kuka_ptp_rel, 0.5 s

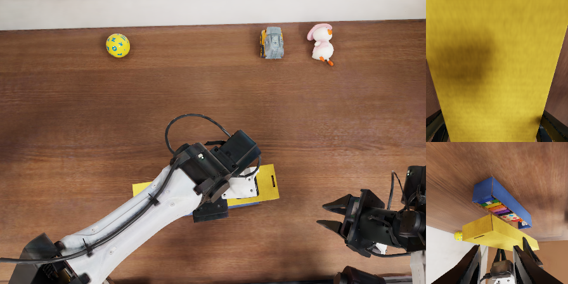R joints -19 49 49 -82 -39 99, 151 -191 194, 31 56 -76, -89 45 -3, 30. L joints -49 92 73 -66 -8 35, 218 37 144, 16 2 -99, -98 -13 -17, 73. Camera 33 30 896, 37 -1 -93, -3 -100 0

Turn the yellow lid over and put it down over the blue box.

R: PTP_REL {A1 0.29, A2 -0.22, A3 -0.02, A4 0.25, A5 0.19, A6 0.27}
R: GRIP(30.4)
L: PTP_REL {A1 -0.34, A2 -0.11, A3 -1.74, A4 1.49, A5 0.07, A6 -0.03}
L: GRIP(68.0)
